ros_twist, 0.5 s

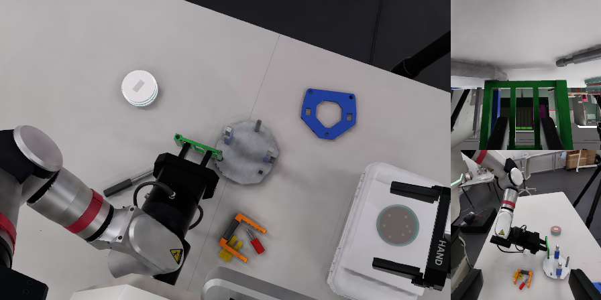R 242 -175 396, -7 94 -33, 99 2 -14, 88. L 289 121 70, 83 -2 -56, 3 100 -1, 31. Camera 165 19 1067, 15 5 -99, 33 -94 0

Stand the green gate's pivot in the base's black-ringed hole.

right_twist: {linear: {x: 0.039, y: 0.014, z: -0.041}, angular: {x: -0.04, y: 0.09, z: -0.09}}
right_gripper: {position: 0.088}
left_twist: {linear: {x: 0.001, y: 0.000, z: 0.001}, angular: {x: 0.00, y: -0.01, z: 0.00}}
left_gripper: {position: 0.000}
